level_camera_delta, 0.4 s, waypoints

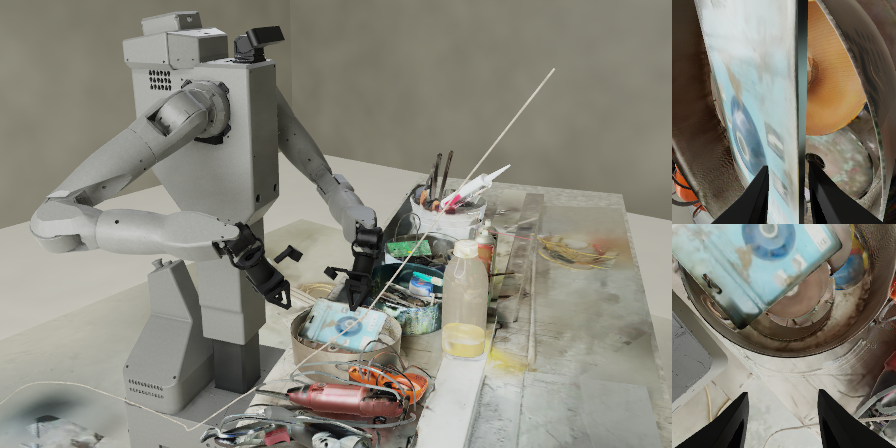R -130 705 1380, 45 86 24, 47 0 -88, 43. L 49 813 1553, -23 77 -60, 25 64 72, 24. Camera 907, 0 34 94, 100 0 0

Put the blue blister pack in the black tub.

R500500500500500500501 L500496496498500500486
